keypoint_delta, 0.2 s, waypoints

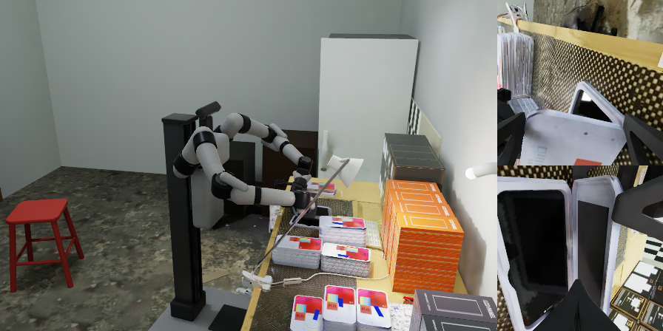R 254 791 1629, 24 63 73, 20 -77 60, 0. L 196 804 1695, -27 55 -79, -4 81 58, 86. Base. Camera 863, 0 34 94, 100 0 0

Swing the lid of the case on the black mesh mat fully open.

R502501505500500501500500501 L501500501501492494501510507
